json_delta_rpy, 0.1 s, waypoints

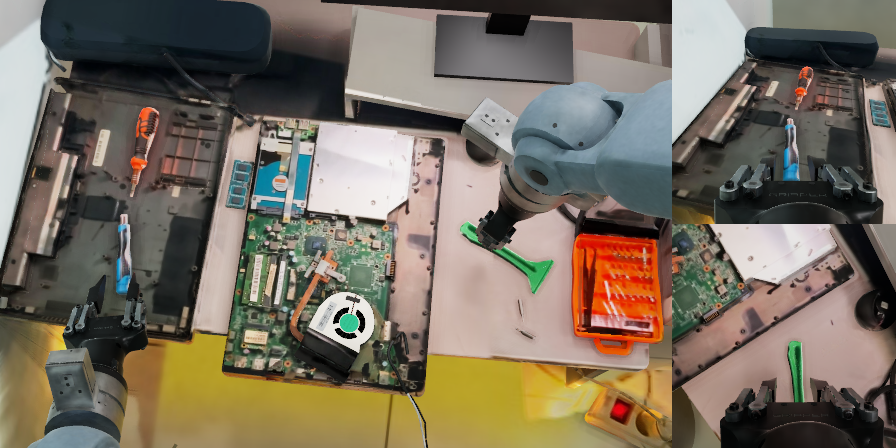R 441 -221 68, 3 4 -100, 75 -66 0, 38. L 404 245 41, 82 3 -57, 4 -100 1, 35. Camera 114 -13 1063, 33 -1 -94, -4 -100 0

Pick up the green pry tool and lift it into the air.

{"right": {"position": {"x": -2.3, "y": -7.8, "z": -3.3}, "rotation": {"roll": -1.2, "pitch": 1.1, "yaw": 2.0}}, "left": {"position": {"x": -4.9, "y": 0.8, "z": 12.3}, "rotation": {"roll": 0.7, "pitch": -0.2, "yaw": -0.3}, "grip": 0.35}}
